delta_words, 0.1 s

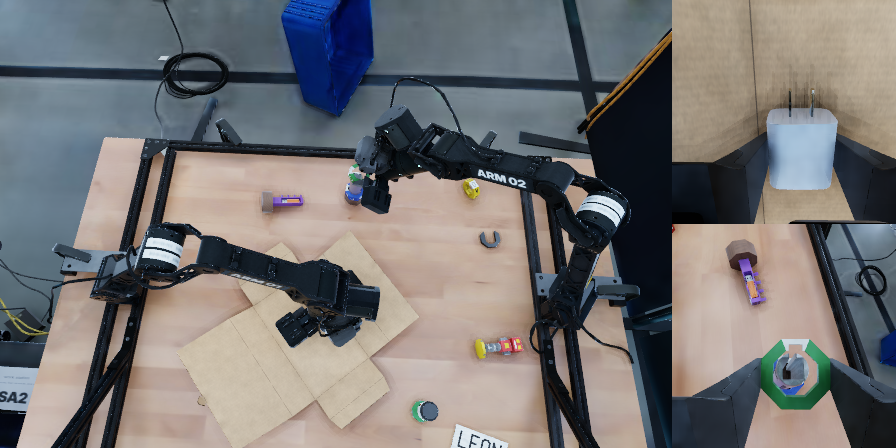R 61 870 478, -61 76 23, 22 -11 97, 44. L -21 976 194, 0 100 0, -80 -1 -60, 39. Camera 992, 1 92 38, 100 -1 0

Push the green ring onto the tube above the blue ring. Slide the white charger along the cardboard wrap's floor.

R right 0 close 44 L right 0 open 13
